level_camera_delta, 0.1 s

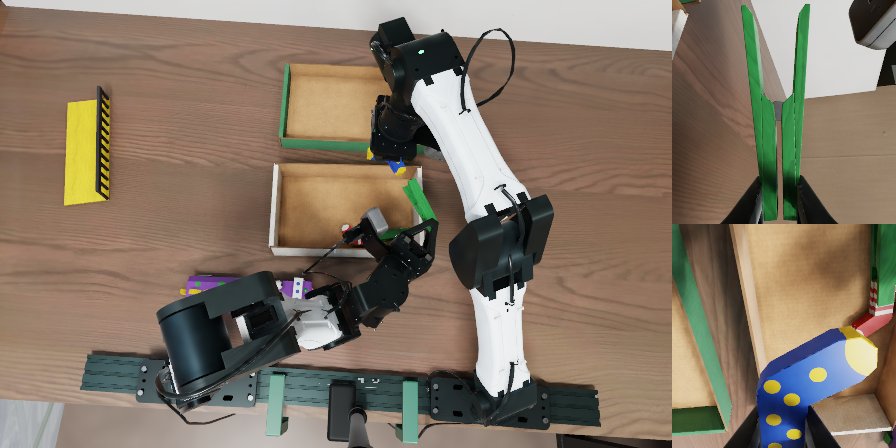R 85 764 378, -18 98 -4, -7 -6 -100, 18. L 162 778 249, 61 16 78, 21 -98 3, 15. Camera 925, 1 95 31, 100 -1 0

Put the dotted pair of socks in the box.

R497492499502499502482 L496501506501500500485
